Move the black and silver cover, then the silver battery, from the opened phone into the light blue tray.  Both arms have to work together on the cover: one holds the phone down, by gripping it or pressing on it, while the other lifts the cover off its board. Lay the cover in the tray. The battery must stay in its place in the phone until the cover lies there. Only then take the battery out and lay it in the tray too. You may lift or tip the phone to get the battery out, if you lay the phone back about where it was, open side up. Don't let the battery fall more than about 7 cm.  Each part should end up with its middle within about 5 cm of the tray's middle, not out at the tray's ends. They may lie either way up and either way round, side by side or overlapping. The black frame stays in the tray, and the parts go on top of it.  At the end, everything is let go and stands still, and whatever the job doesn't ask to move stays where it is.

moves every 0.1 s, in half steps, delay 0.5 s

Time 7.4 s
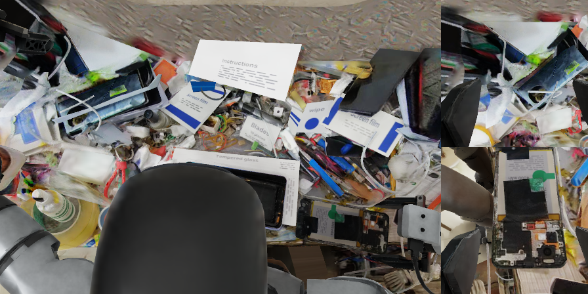C570 R562683275429569516519498598080e573630235 L426632338523585548592497461080e425608279

L576504465510526495500
L576506465510526493500
L580510461508528494500
L580514457506528494500
L580514457506528494500
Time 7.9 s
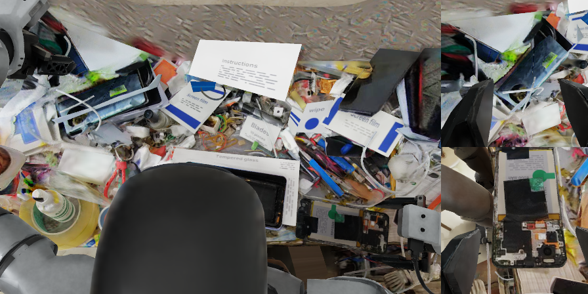C570 R562683275429569516520498598080e573630235 L438638332531585543585495448057e422613276

L578516459506526494500
L580514461506528492500
L578514461506528494500
L576514461506526494500
L574516460506526494500
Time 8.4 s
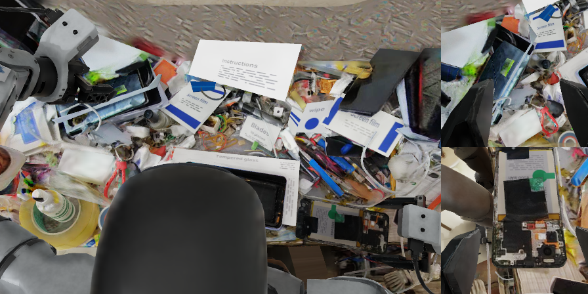C570 R562683275429569516520498598080e573630235 L454642324541582540574496433057e420617274

L574518460506526494500e506508506
L574516462506526496500e506500506
L576520459504526496500
L580522459504526494500
L576520459504526494500
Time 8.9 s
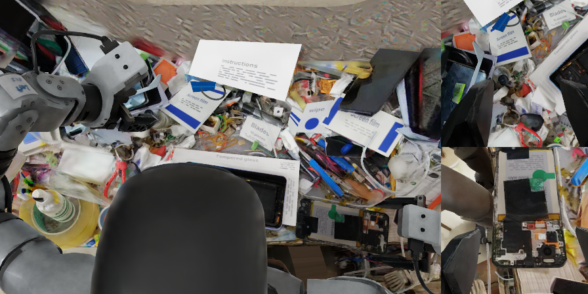C570 R562683275429569516520498598080e573630235 L471647316551579533559496419057e422622276

L574520462504526494500e523506521
L572522462504526496500e525502523
L572522464506524496500
L574524464506524496500
L572520466506524496500
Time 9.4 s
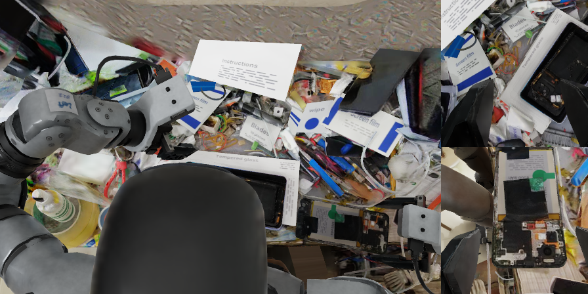C570 R562683275429569516520498598080e573630235 L487652307559577524541497409057e425625280

L572520468506524496500
L570520470506524496500
L570520472506522496500
L570520472508522496500
L572520470508524496500
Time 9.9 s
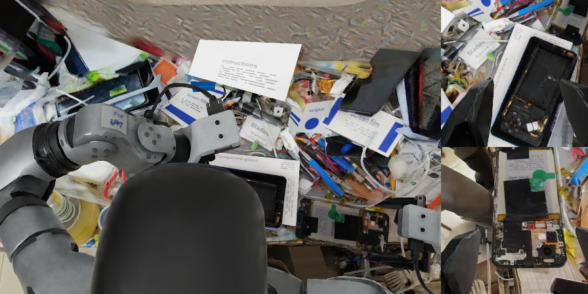C570 R562683275429569516520498598080e573630235 L503657297566574512521497402057e433629285

L570524472506520496500
L571528474506518496500
L571530474504516496500
L569536478504512496500
L567540480504506498500
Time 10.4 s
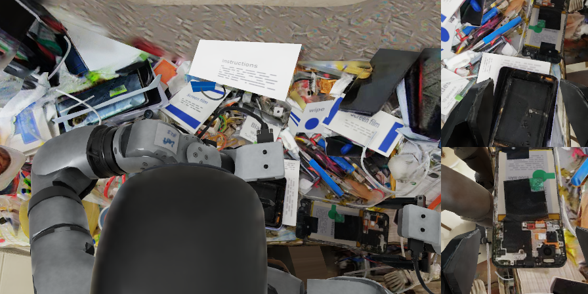C570 R562683275429569516520498598080e573630235 L519663289569572502502500400057e446634289

L563540484
L543528487
L536522494
L532520492
L535518490
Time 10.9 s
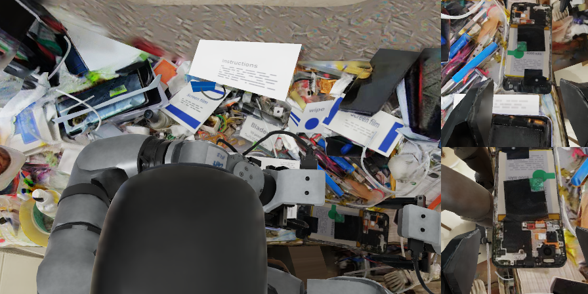C570 R562683275429569516520498598080e573630235 L533670282570571494489502401057e458638290

L528516492
L526510492
L522508493
L519506491
L517504491
